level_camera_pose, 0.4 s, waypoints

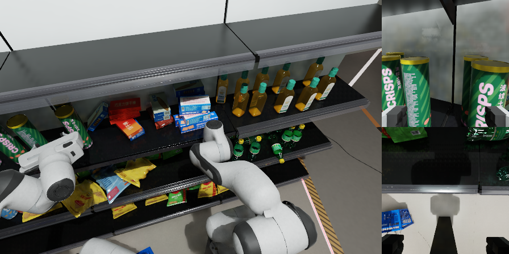R 94 937 588, 0 100 0, 97 0 26, 78. L -535 621 476, -57 20 79, 81 0 58, 78. Camera 1248, 0 75 66, 100 1 0
R524734397500600500597500526078 L366655369443520579581500558078

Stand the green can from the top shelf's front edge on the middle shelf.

L378661383450509586587500550078
